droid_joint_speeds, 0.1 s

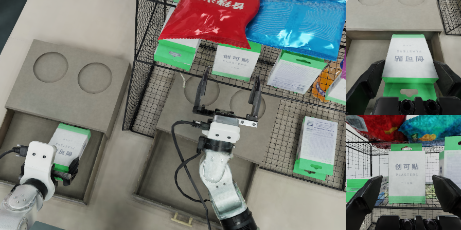R joints -49 1 23 13 3 -5 -33, 417 1 253, 89 5 46, 6 -100 -2, 82. L joints 17 48 39 -30 -56 58 -4, 240 307 63, 77 2 -63, 2 -100 0, 72. Camera 73 16 934, 34 9 -94, 26 -97 0

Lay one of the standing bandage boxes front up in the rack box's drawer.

[-0.28, 0.02, -0.12, 0.36, 0.07, -0.10, 0.07, 0.00, -0.09, 0.06, -0.23, 0.17, 0.05, 0.13, 0.07, 0.19]
